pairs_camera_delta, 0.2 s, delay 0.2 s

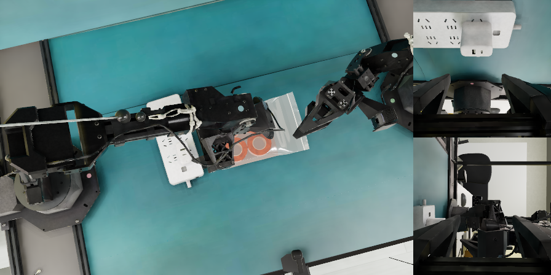R 192 -12 798, -70 70 -12, -1 -18 -98, 60. L -29 14 859, -44 30 84, 30 94 -18, 61. Camera 980, -1 -20 -98

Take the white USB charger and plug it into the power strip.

R: rotation rx=+0.0 ry=-0.1 rz=+0.0 grip=+1 | L: position x=+3 y=-3 z=-8 rotation rx=+0.5 ry=+1.5 rz=-0.3 grip=+1
